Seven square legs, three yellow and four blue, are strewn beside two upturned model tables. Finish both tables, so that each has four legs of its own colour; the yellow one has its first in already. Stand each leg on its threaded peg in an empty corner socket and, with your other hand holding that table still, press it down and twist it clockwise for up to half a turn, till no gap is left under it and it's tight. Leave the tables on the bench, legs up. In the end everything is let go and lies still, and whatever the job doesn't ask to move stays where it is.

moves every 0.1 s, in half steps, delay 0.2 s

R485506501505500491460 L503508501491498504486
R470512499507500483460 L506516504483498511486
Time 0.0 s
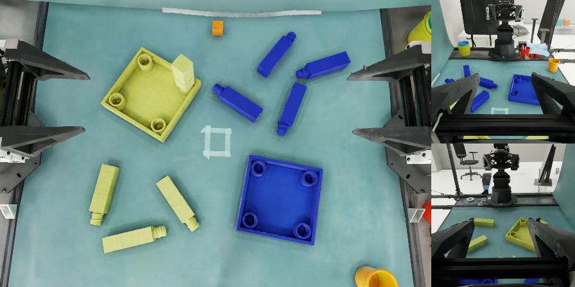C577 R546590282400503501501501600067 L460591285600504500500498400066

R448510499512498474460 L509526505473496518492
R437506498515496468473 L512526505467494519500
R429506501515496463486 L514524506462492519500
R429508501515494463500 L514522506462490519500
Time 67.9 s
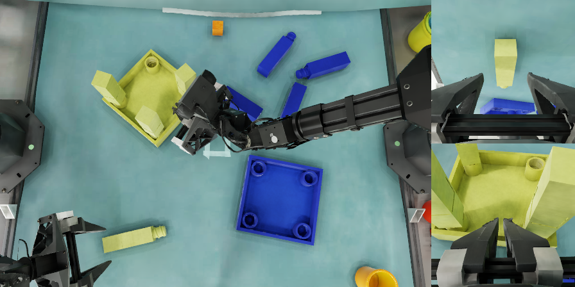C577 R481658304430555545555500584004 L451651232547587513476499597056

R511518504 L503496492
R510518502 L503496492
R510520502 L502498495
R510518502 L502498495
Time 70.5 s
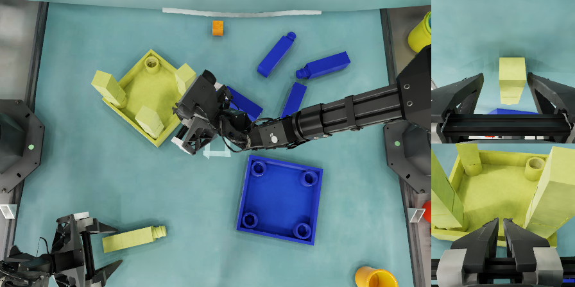C577 R481658304430555545555500584004 L453662231548587510478501597056

R510518502 L496506515
R511518504 L498504514
R511518504 L498504514
R511518504 L497504513
R510518502 L497504513
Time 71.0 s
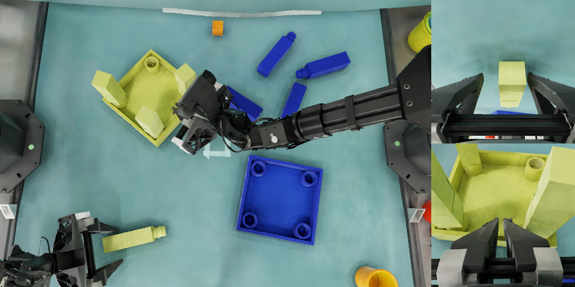C577 R481658304430555545555500584004 L453663231548587511478500598056

R511518504 L499502507
R510518502 L500502504
R510520502
R510518502
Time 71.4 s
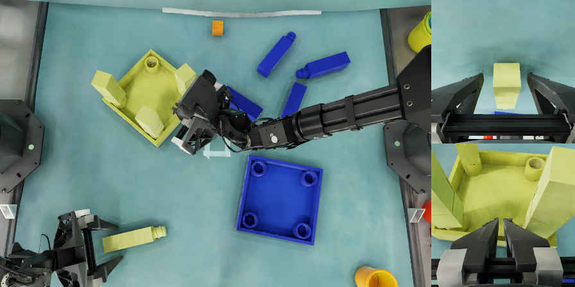C577 R481658304430555545555500584004 L453663233548587512477499597056

R511518504
R511518504
R511518504
R510518502
R511518504
R511518504 L500500500500502500461
R510518502 L500498500500500500461
R510518502 L500500500500500500475
R510518502 L500500500500500500488
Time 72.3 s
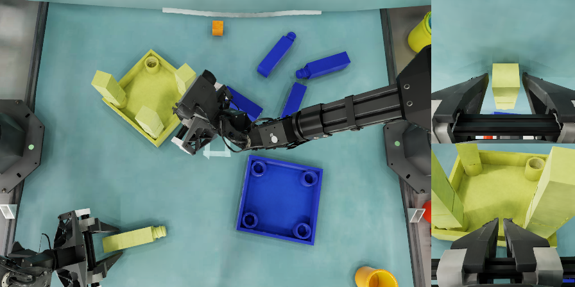C577 R481658304430555545555500584004 L453663233547587512477499597030

R510518502 L500500500500500500488
R511520504 L500498500500500500488
R511518504 L505474506496494500490
R511520504 L511448513493486499490
R511518504 L520428526484474499490
R511520504 L525420532479466499490
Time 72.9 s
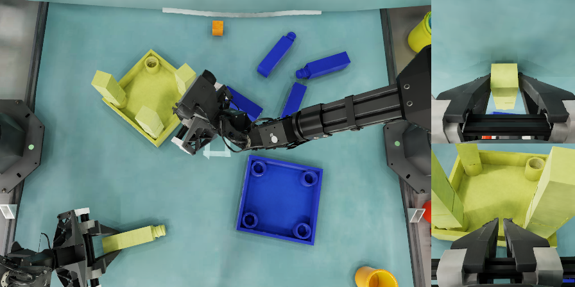C577 R481658304430555545555500584004 L453659235546588512472501596030

R511518504 L528420538475460499490
R510516502 L528422535472460498490
R510518502 L528426535471460496490
R511518504 L526428534471460496490
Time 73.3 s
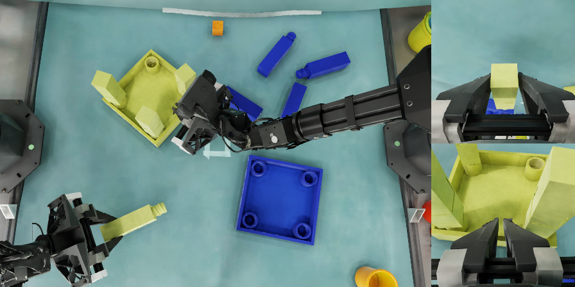C577 R481658304430555545555500584004 L457647243543590511451513586030

R511518504 L527428536473462495490
R511518504 L527426536473462495490
R511518504 L528424540471462494490
R510518502 L529422541471462494490
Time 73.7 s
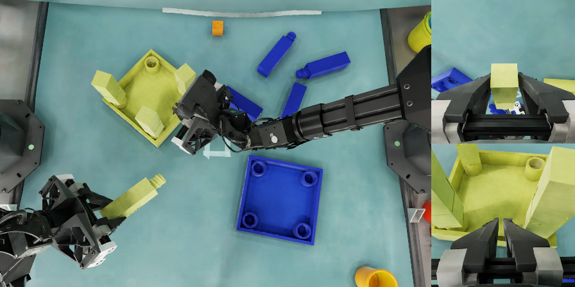C577 R481658304430555545555500584004 L461636252541591508431525568030

R511518504 L529424546471462494490
R511520504 L528422548472462494490
R511518504 L526428552472462494490
R510518502 L525432555471462494490
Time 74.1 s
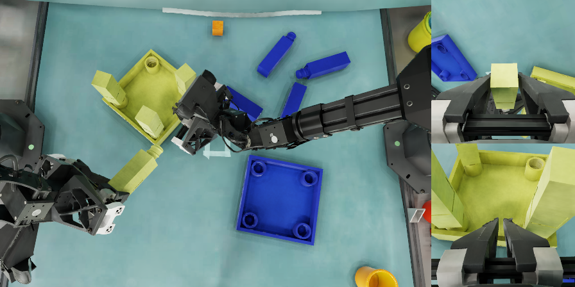C577 R481658304430555545555500584004 L464625262541591504418535545030

R510518502 L525442559471462496490
R510518502 L523448560472462498490
R510518502 L522458563470464499490
R511518504 L522464563470464499490
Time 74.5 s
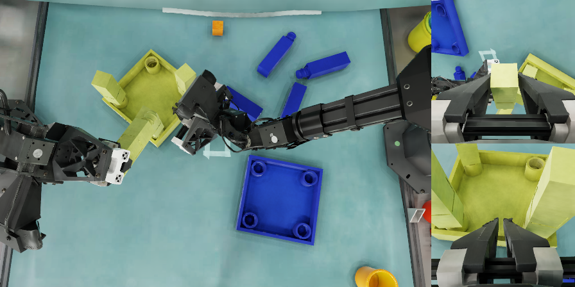C577 R481658304430555545555500584004 L466617274540592499410539519030

R510518502 L523474565470462499490
R511518504 L524480562470464497490
R510518502 L523490565468464498490
R510518502 L524492566468464498490
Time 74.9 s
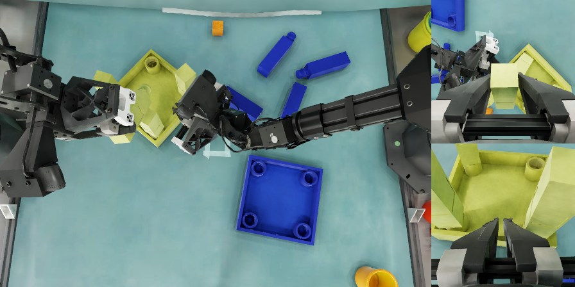C577 R481658304430555545555500584004 L468615286540592493408539491030

R511518504 L524500566468464498490
R510518502 L524502566470466497490
R511518504 L524504566467466496490
R510518502 L522508567467466496490
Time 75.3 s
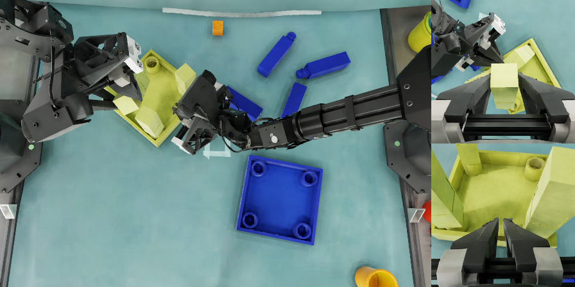C577 R481658304430555545555500584004 L469617297541590486412535467030

R511518504 L521512565467466496490
R511518504 L520516564469466495490
R511518504 L520518564468468494490
R510518502 L519520562466468494490
